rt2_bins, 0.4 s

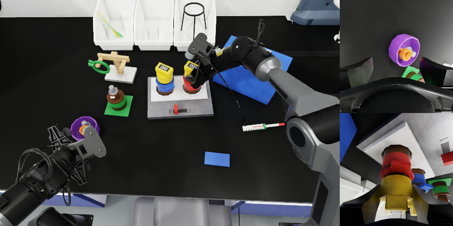R 470 -28 107, 33 55 -77, -87 49 -2, 52. L 205 306 98, 56 22 -80, 69 42 60, 78. Camera -9 4 697, 48 6 -87, 4 -100 -4

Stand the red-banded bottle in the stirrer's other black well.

0 128 128 127 127 130 127 0 128 128 128 128 128 128 20
